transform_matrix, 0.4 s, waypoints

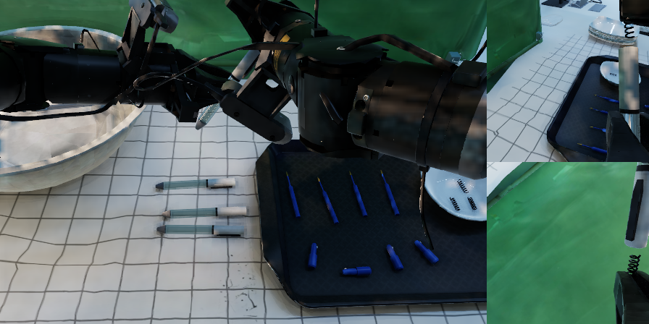R 432 1 285, 95 11 -28, 8 81 58, 5. L 411 58 219, 34 -89 -30, -92 -38 9, 13. Camera 9 48 518, 67 -3 -74, -1 -100 3
right matrix: -0.294 0.078 0.953 0.432 0.575 0.811 0.111 0.001 -0.764 0.580 -0.283 0.285; gripper: 0.005
left matrix: 0.196 -0.920 0.338 0.411 -0.240 -0.379 -0.893 0.058 0.951 0.094 -0.296 0.219; gripper: 0.013

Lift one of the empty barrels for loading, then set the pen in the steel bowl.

right matrix: -0.292 0.085 0.953 0.432 0.574 0.813 0.103 0.002 -0.765 0.577 -0.286 0.281; gripper: 0.000
left matrix: 0.195 -0.921 0.337 0.411 -0.241 -0.378 -0.894 0.058 0.951 0.094 -0.296 0.219; gripper: 0.000
